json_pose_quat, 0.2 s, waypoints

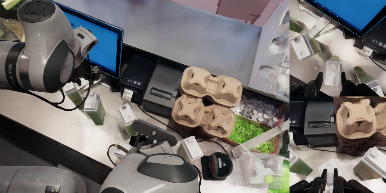R 277 65 238, 59 -1 -81, -1 -100 0, 17. L 354 366 291, 12 7 -99, 48 -88 0, 40. Camera 105 27 906, 41 18 -89, 41 -91 0
{"right": {"position": [0.277, 0.065, 0.238], "rotation": [0.002, 0.951, -0.002, 0.308], "gripper": 0.017}, "left": {"position": [0.354, 0.366, 0.291], "rotation": [0.017, -0.967, -0.245, -0.068], "gripper": 0.040}}

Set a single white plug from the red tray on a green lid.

{"right": {"position": [0.287, 0.064, 0.232], "rotation": [0.001, 0.951, -0.002, 0.308], "gripper": 0.000}}
